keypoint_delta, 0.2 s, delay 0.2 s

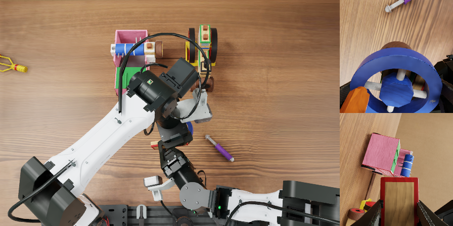R -21 761 161, -54 19 82, -25 -97 6, 31. L 17 720 197, 26 97 -6, 29 -13 -95, 77. Camera 905, -1 95 32, 100 1 0

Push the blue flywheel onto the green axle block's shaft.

R499499501494471502509531498 L500499499505500489497502516
